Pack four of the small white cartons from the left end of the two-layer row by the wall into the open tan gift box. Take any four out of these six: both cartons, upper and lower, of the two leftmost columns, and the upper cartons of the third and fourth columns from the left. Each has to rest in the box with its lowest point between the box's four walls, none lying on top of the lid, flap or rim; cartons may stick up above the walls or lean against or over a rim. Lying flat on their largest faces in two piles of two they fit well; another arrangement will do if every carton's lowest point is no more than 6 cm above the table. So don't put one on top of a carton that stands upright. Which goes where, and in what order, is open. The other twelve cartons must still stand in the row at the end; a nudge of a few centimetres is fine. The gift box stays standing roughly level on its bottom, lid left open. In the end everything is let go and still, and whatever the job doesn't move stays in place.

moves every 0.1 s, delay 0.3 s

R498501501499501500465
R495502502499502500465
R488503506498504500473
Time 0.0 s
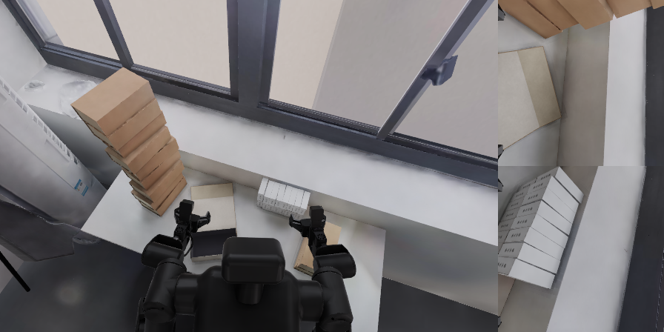C559 R561777361492555583600500510107e570774244 L445779364512557581598504483107e426775250

R483507507497505500492e485507519
R475507511496506501500e478508523
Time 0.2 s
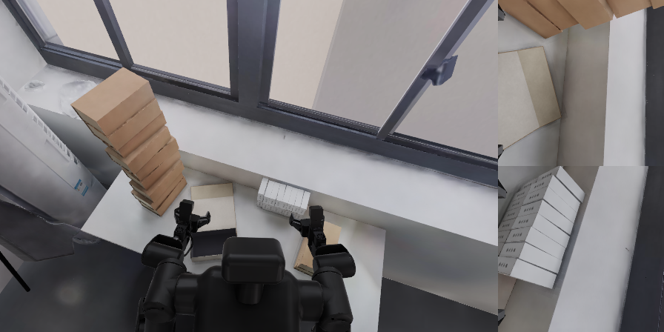C559 R560777361493556583600500509089e569775245 L445779364512557581598504483107e426775250

R475511511495508501500
R471509513496508502500
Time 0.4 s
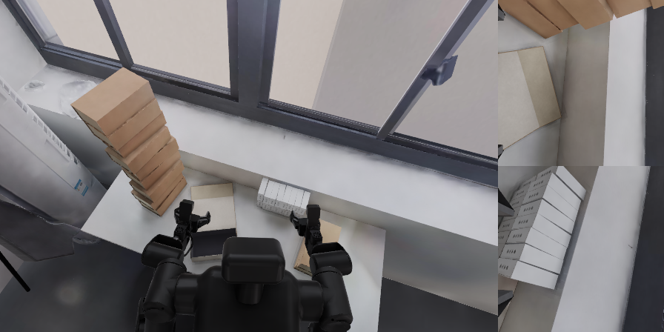C559 R558778362496557582600499505072e566776248 L445779364512557581598504483107e426775250

R470511511494508501500
R475512512494508501500
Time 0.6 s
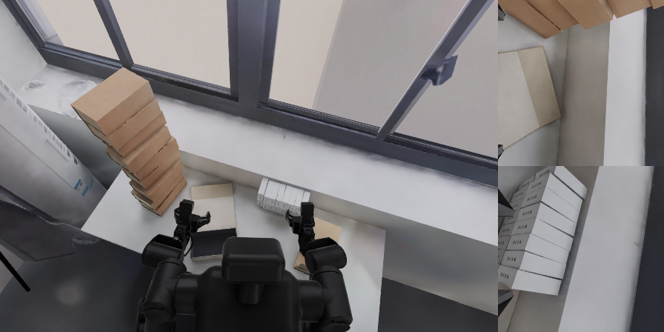C559 R554781364502560580600499499072e562778253 L445779364512557581598504483107e426775250

R475514513494509501500
R474515512494508501500
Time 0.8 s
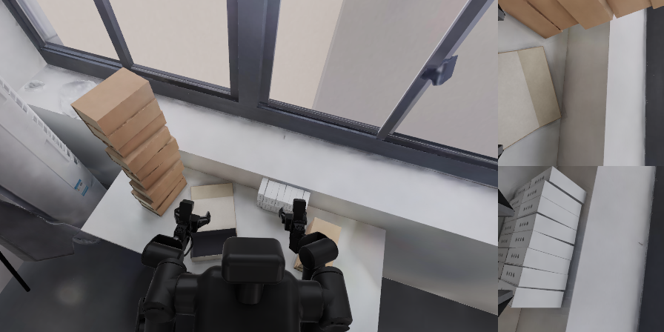C559 R548783366506563577600500492072e557778258 L445779364512557581598504483107e426775250

R473515511494508502500
R476512510494507502500
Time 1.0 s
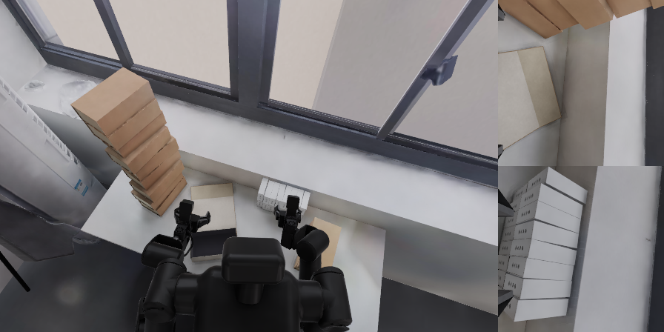C559 R544785368511566574599500485072e557779263 L445779364512557581598504483107e426775250

R478511508495505501500e500499520
R485507507497504500500
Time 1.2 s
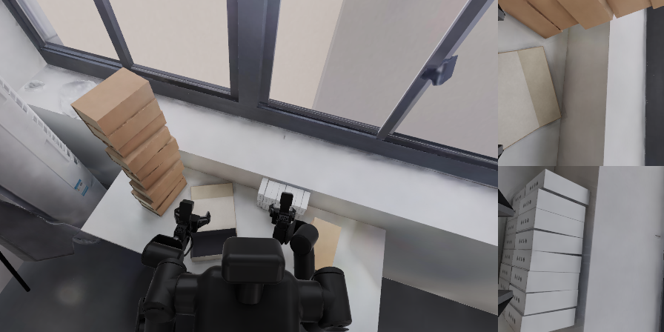C559 R539788371516570570598500478072e556779267 L445779364512557581598504483107e426775250

R491505504
R496501502e505500505
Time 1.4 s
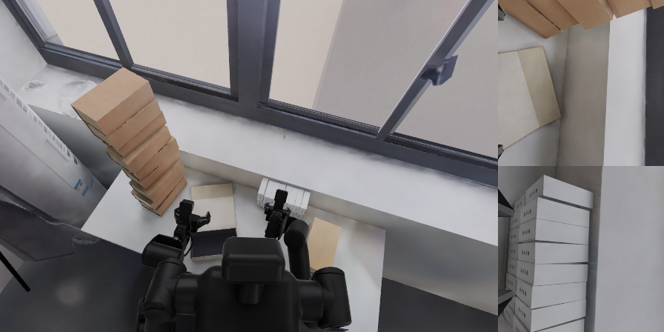C559 R535791373518573566596501473072e555779271 L445779364512557581598504483107e426775250

Re507500503
hold
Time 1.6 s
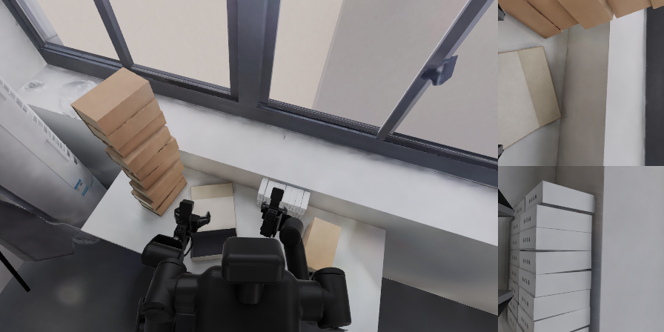C559 R532792374520574564596500471072e555779273 L445779364512557581598504483107e426775250

hold
hold
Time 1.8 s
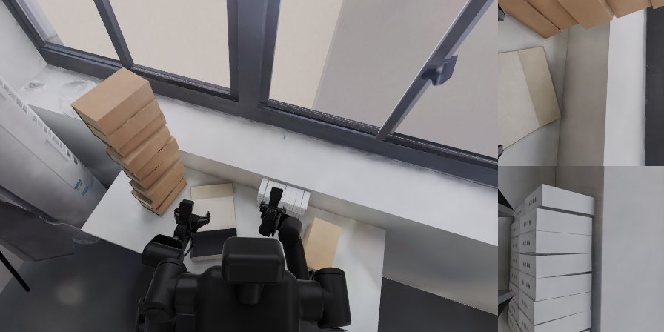C559 R531792374520574564596500471072e556779274 L445779364512557581598504483107e426775250

R501510505
R503517509
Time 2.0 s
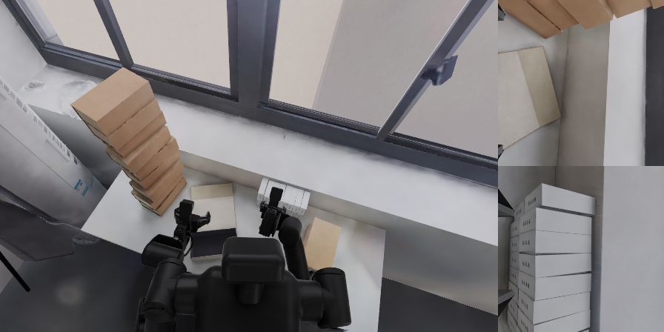C559 R531792374520574564596500471072e556779274 L445779364512557581598504483107e426775250

R504517508
R504513507e520498508
R503510507e522497510
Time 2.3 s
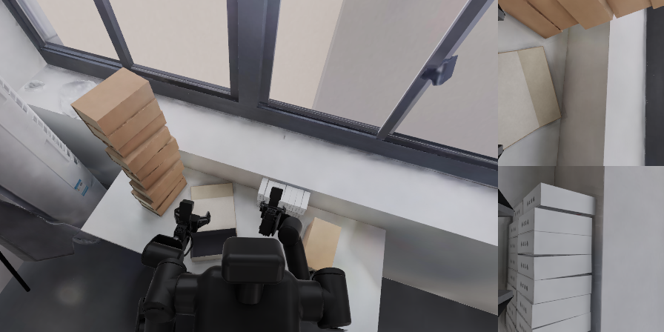C559 R531795375519574564596500471072e557779274 L445779364512557581598504483107e426775250

R504508507
R501506506
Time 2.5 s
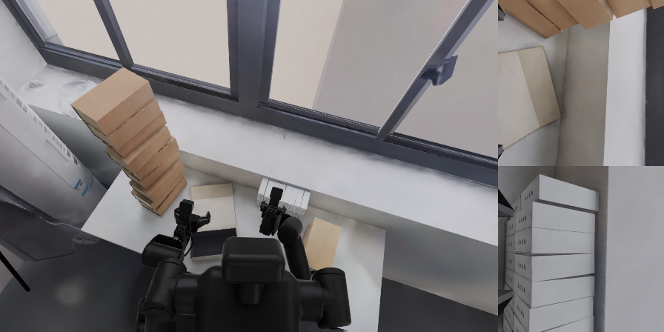C559 R532798377519574564596501471072e560779275 L445779364512557581598504483107e426775250

R501503503
R502501504e512497508
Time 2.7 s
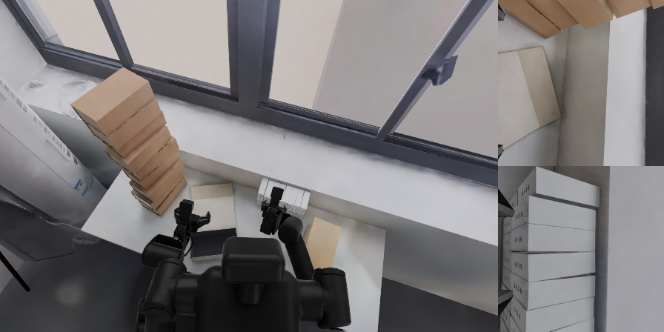C559 R533800378520574564596500470072e564778276 L445779364512557581598504483107e426775250

R502500506e514497510
R503500508500500500500
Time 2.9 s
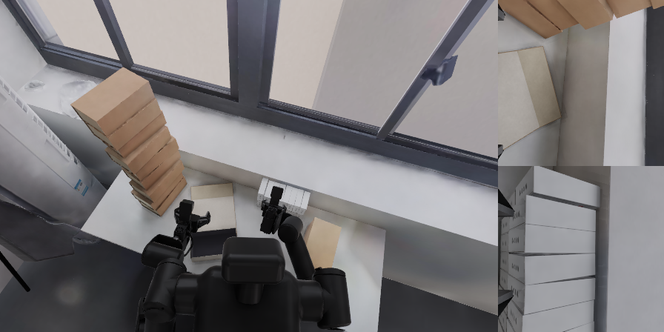C559 R533801379520574564596500471072e565778277 L445779364512557581598504483107e426775250

R501500506
R502500504
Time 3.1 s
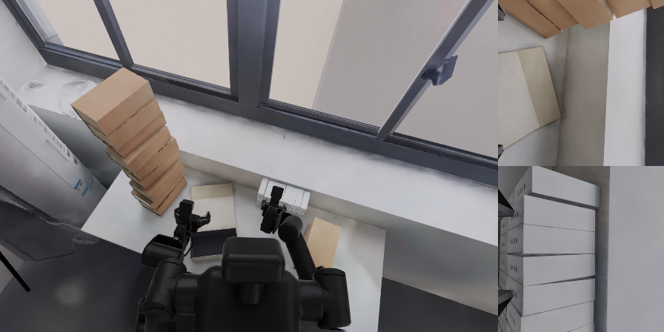C559 R533801380519574564596500471072e567777279 L445779364512557581598504483107e426775250

R501500502
hold
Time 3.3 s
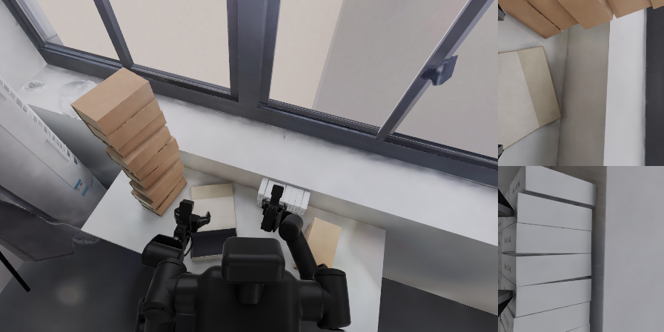C559 R534801382519574564596500471072e568777280 L445779364512557581598504483107e426775250

hold
hold
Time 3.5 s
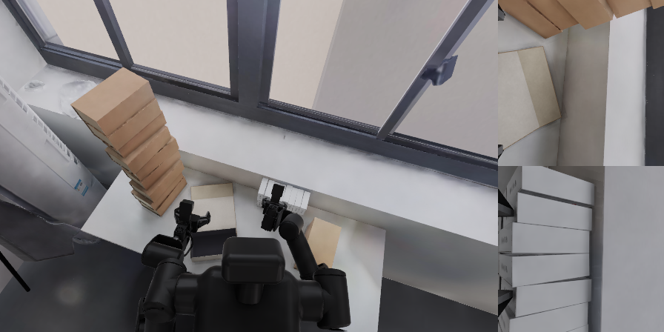C559 R534801382519574564596500471072e568777281 L445779364512557581598504483107e426775250

R501499500500500500470
R501499500500500500470
R501499501500500500479
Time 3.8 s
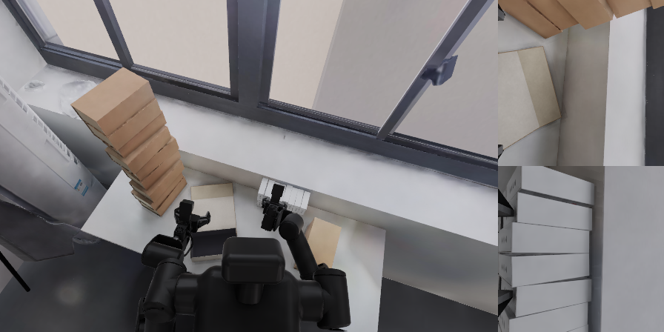C559 R534801382519574564596500471072e568777281 L445779364512557581598504483107e426775250

R502499502500500500491
R502500501500500500491
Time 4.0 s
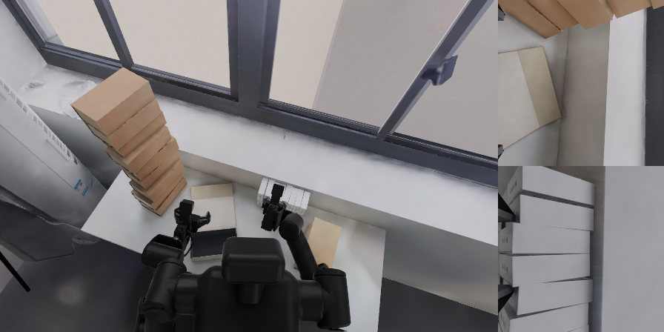C559 R534801382519575564596501471057e568777281 L445779364512557581598504483107e426775250

R503500501501501500491
R503500501
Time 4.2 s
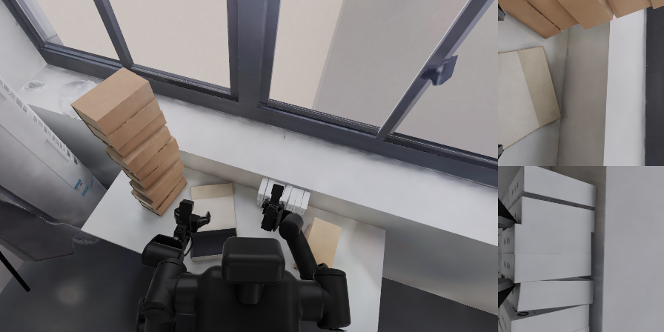C559 R533801382518575564596501471051e568777281 L445779364512557581598504483107e426775250

R503500501
R502500501
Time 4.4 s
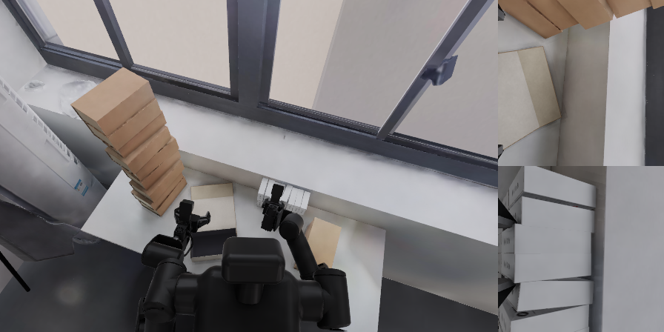C559 R533801382518575564596501472051e568777281 L445779364512557581598504483107e426775250

R502500501
R503499501
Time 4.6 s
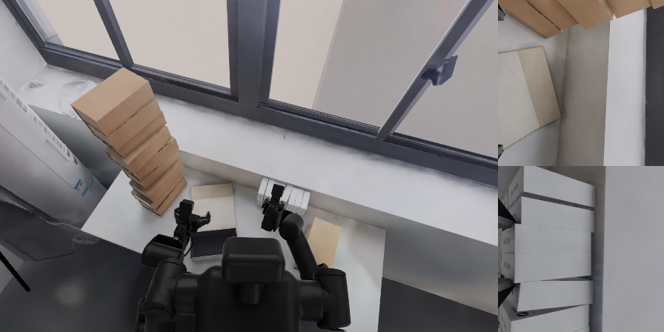C559 R533801382518575564596501471051e568777280 L445779364512557581598504483107e426775250

R503499501
R502500501
R502500501
R503499501
R503499501
R502500501
R502500501
R503499501
R502498499
R501497496
R497494484
R493492473e504502485
R487494461e504502475
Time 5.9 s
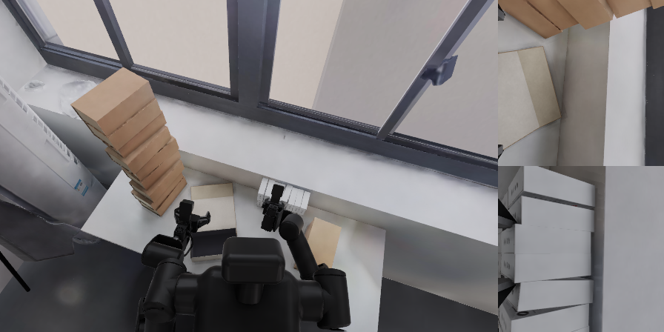C559 R534801382519574564596501471051e568777280 L445779364512557581598504483107e426775250

R486495454
R483496450499498500490
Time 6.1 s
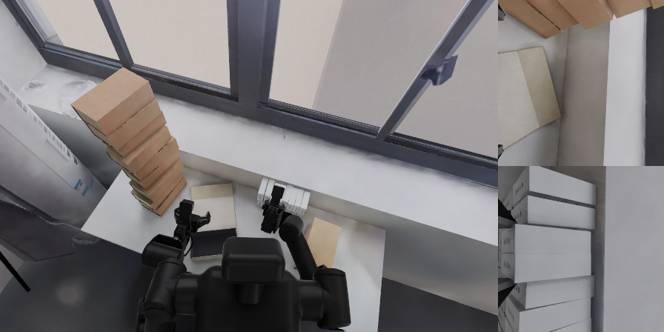C559 R533799378520574564595501470051e568777278 L445779364512557581598504483107e426775250

R483496450499497500490
R478497460499490500490
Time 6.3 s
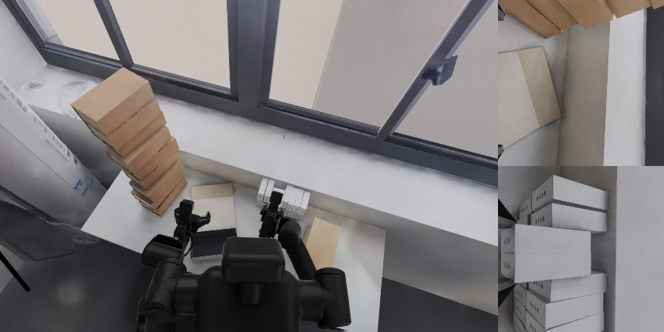C559 R531798370520574564595501470051e569778272 L445779364512557581598504483107e426775250

R474499469499484500490e506498482
R472498481500477500490e510498495
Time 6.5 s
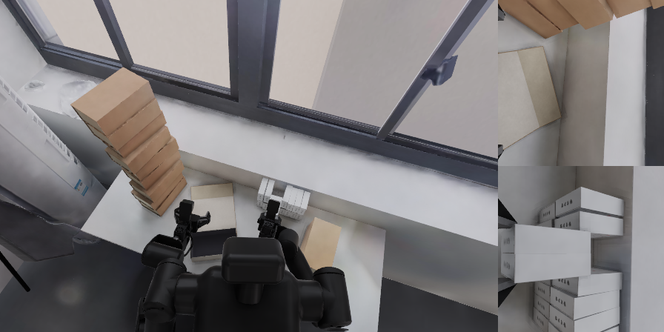C559 R527797361519574564596500471050e569778266 L445779364512557581598504483107e426775250

R469499487500472500490
R470498493501471500490
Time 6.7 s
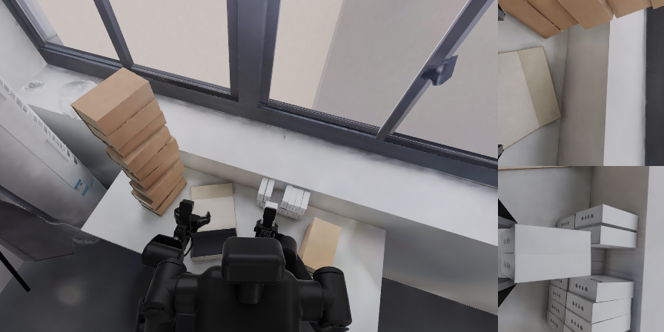C559 R522797353513575565598500480050e570778261 L445779364512557581598504483107e426775250

R469498494501470500490
R470498494502470499490
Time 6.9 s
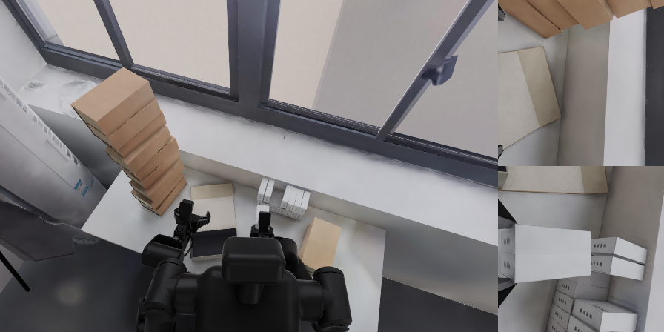C559 R516797349500575566600501499050e572777261 L445779364512557581598504483107e426775250

R470498494502470499490e514493536
R469498494501470499490e513490541
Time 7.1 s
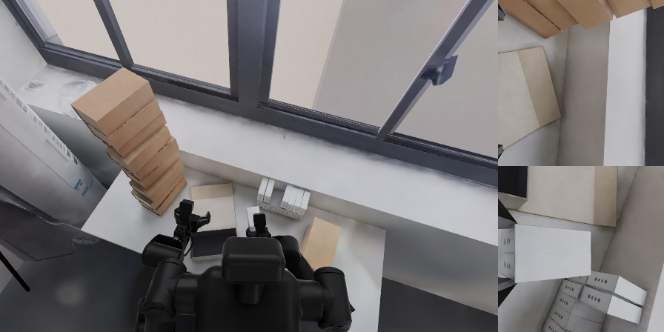C559 R509797348485575564598501521050e577776266 L445779364512557581598504483107e426775250

R469498495501471499490
R470498495502470499490
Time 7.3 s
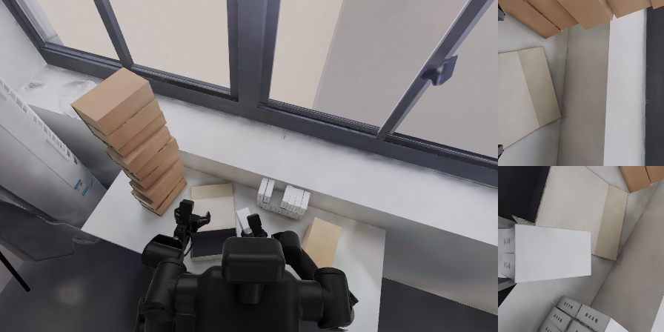C559 R502797346471575560590501543050e581775273 L445779364512557581598504483107e426775250

R470498494502470499490
R471499495502470499490
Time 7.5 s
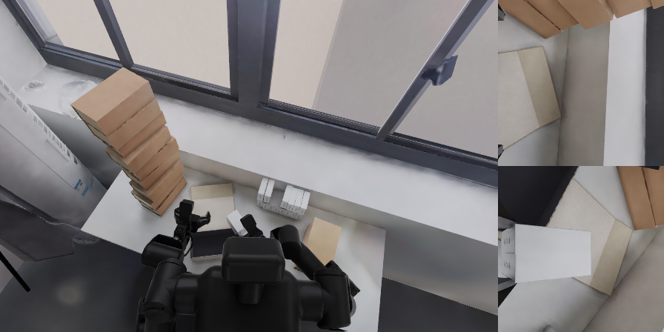C559 R495797344458575552579501562050e583773281 L445779364512557581598504483107e426775250

R470499495501470499490e505467555
R471499495502470499490e499465553
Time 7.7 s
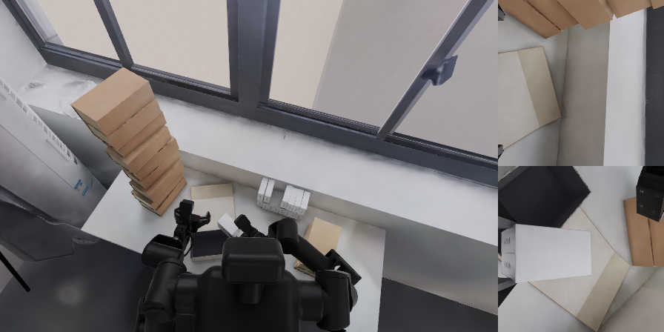C559 R488797343447574541563501578050e585769291 L445779364512557581598504483107e426775250

R471499495503470499490
R473501493502472499490
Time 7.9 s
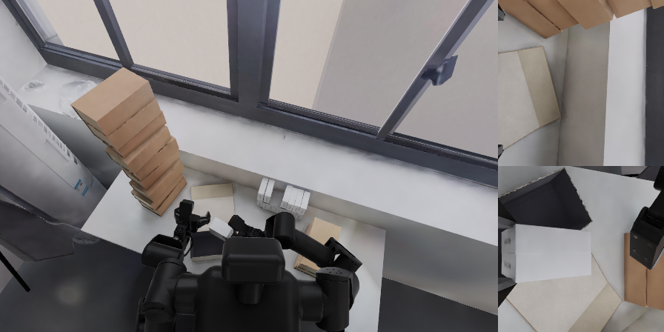C559 R481797341439574528544502590050e587764301 L445779364512557581598504483107e426775250

R472500494502473499490
R481501497501481499490
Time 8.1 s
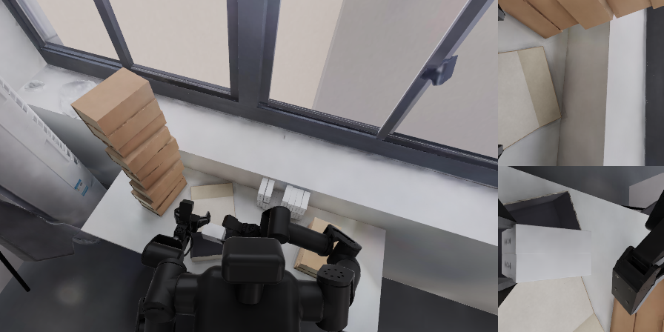C559 R475797339434574515523501597050e587757311 L445779364512557581598504483107e426775250

R488500499501489499490
R495501500501495499490
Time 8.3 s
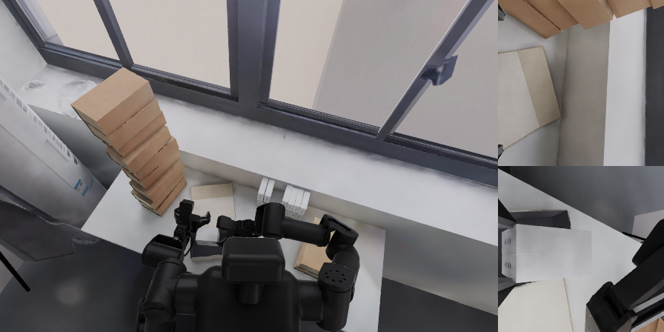C559 R469797338433574501502500600050e584751319 L445779364512557581598504483107e426775250

R497499499
hold
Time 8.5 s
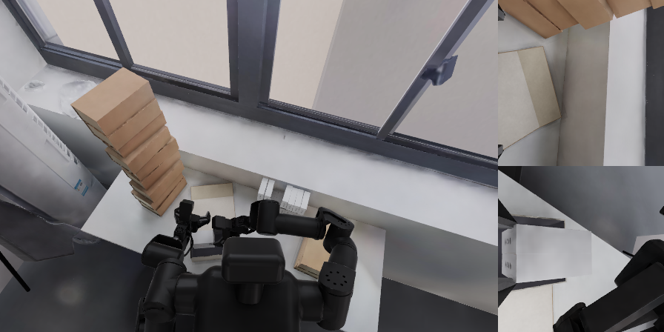C559 R465797337433574493490500600050e581747324 L445779364512557581598504483107e426775250

hold
hold
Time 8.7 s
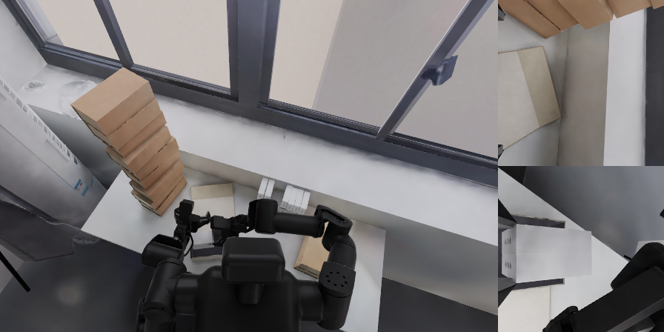C559 R465797337434575492488499599050e580746325 L445779364512557581598504483107e426775250

R498509499
R496518500499501500490
R496529498
R495531497
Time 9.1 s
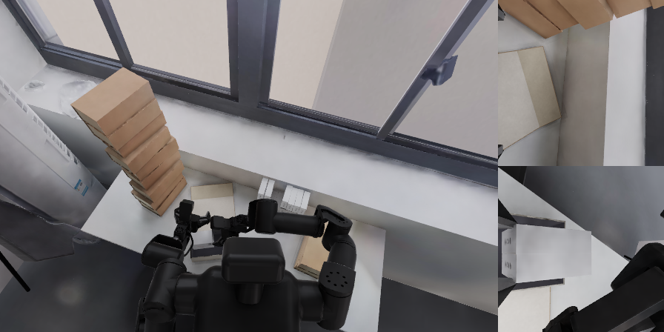C559 R464797337434575492487499599050e580746325 L445779364512557581598504483107e426775250

R497523496
R498518496
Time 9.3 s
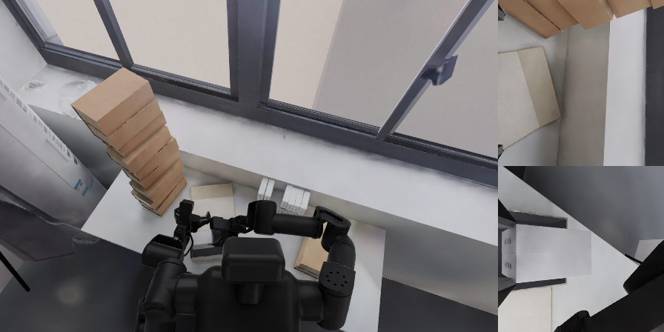C559 R464801338434575493488499599050e579747324 L445779364512557581598504483107e426775250

R497517498
R498517497
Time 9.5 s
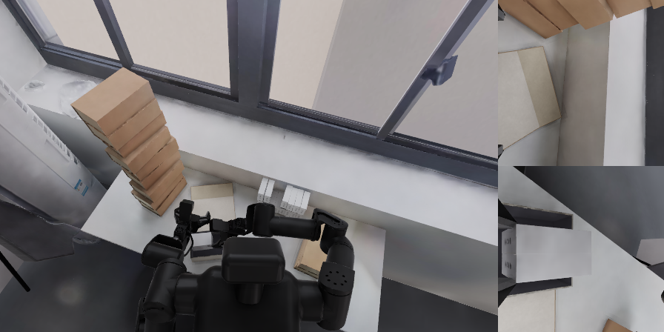C559 R463807338434575493488500599050e578749323 L445779364512557581598504483107e426775250

R498513497
R498510497
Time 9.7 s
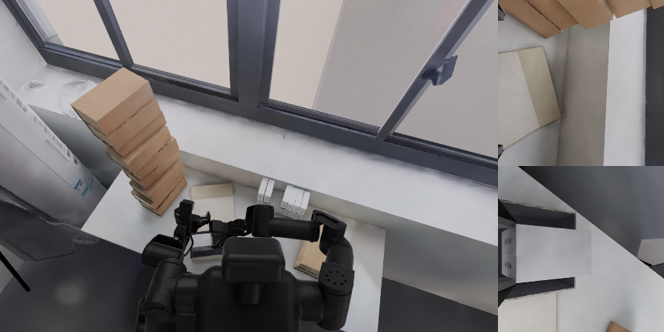C559 R462810338434575493488499599050e577750322 L445779364512557581598504483107e426775250

R499509498
R499507498
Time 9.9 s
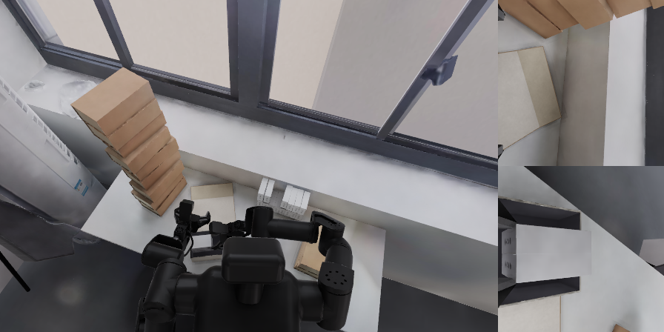C559 R462814337434575493488500599050e577751322 L445779364512557581598504483107e426775250

R500507498
R499507498
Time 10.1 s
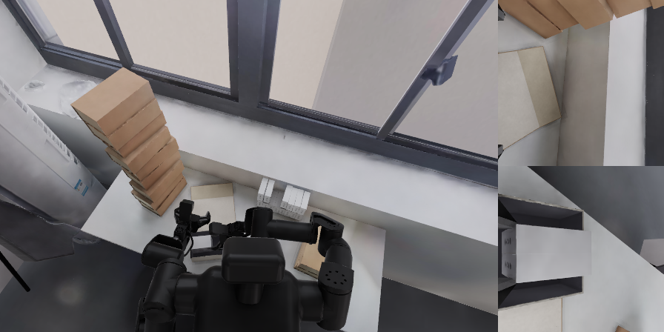C559 R462815337434575492488500599050e576752322 L445779364512557581598504483107e426775250

R499508498
R499505498
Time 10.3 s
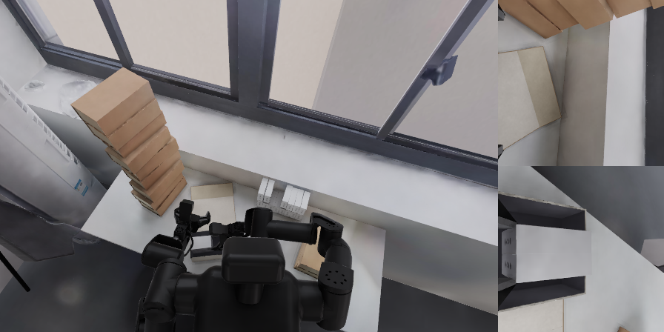C559 R462817337434575492488500599050e576752321 L445779364512557581598504483107e426775250

R500503498
R500502498
